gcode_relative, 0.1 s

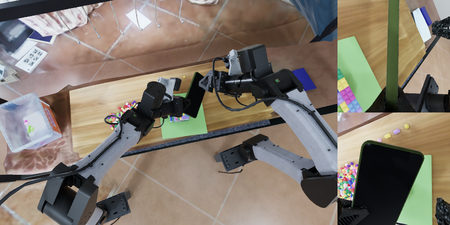R 267 -234 189, 47 38 -79, -25 -80 -54, 94. L 254 -141 145, 6 -86 -51, -55 -45 70, 8. Camera 64 8 811, 26 -10 -96, -36 -93 0

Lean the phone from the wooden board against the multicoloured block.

T1 G91 G1 X-5.1 Y-12.7 Z4.4 A-3.7 B-0.7 C4.1 S94.0
T2 G91 G1 X-12.1 Y8.3 Z-1.5 A2.5 B-3.0 C-5.5 S0.0
